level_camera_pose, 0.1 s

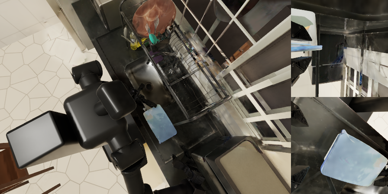R 228 1149 -118, -23 84 49, 52 -33 79, 80. L 80 1220 215, 88 -6 -48, -3 -100 8, 33. Camera 1310, 0 97 24, 100 0 0
R557787221477584549552467579080 L520805304588494452497400508033

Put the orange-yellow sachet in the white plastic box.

L517805305587494452497400508034
